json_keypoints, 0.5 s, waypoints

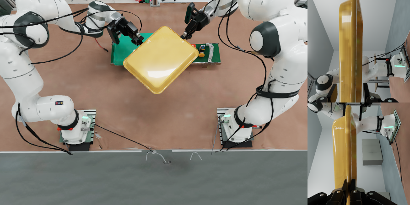R 382 -141 345, -70 71 -1, 1 -1 -100, 8. L 366 74 345, -72 -69 9, -6 -7 -100, 44. Camera -178 14 1068, 27 0 -96, -1 -100 -1
{"right": {"points": [466.1, -226.7, 346.4, 381.8, -141.0, 359.1, 382.0, -141.3, 330.9]}, "left": {"points": [452.3, 156.5, 333.9, 363.6, 72.2, 313.2, 367.7, 76.4, 376.6]}}

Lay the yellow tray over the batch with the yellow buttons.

{"right": {"points": [467.5, -227.5, 347.5, 384.4, -140.9, 356.7, 384.3, -141.2, 336.7]}, "left": {"points": [487.3, 191.4, 335.0, 399.2, 106.3, 314.2, 403.2, 110.8, 378.2]}}
